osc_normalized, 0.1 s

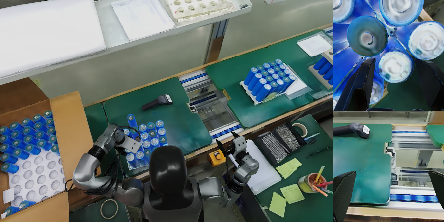R 238 -275 156, 88 38 -28, 38 -92 -3, 82. L 215 184 144, -13 -19 -97, -86 51 1, 47. Camera -89 18 1059, 48 -2 -88, -7 -100 -1

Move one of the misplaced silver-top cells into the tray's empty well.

[0.000, 0.000, 0.000, 0.000, 0.000, 0.000, -1.00, -0.001, -0.004, 0.059, -0.003, 0.004, 0.006, -0.15]
